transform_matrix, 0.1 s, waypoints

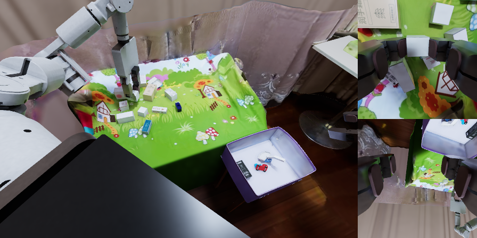R 695 -249 195, 24 69 -68, -95 33 -1, 101. L 453 601 67, -11 -4 -99, -93 -36 12, 36. Base. Head 34 53. Camera 51 36 710, 50 35 -79, 57 -82 0
right matrix: -0.217 -0.945 0.244 0.695 -0.648 0.326 0.689 -0.249 -0.731 -0.009 -0.683 0.195; gripper: 0.101
left matrix: 0.362 -0.925 -0.111 0.453 -0.932 -0.360 -0.041 0.601 -0.002 0.118 -0.993 0.067; gripper: 0.036
base: 0.000 0.000 0.000
head: 0.601 0.920

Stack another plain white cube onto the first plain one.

right matrix: -0.226 -0.944 0.239 0.695 -0.641 0.329 0.694 -0.250 -0.734 0.004 -0.679 0.195
left matrix: 0.366 -0.925 -0.105 0.456 -0.931 -0.364 -0.043 0.601 0.001 0.113 -0.994 0.094
head: 0.597 0.917
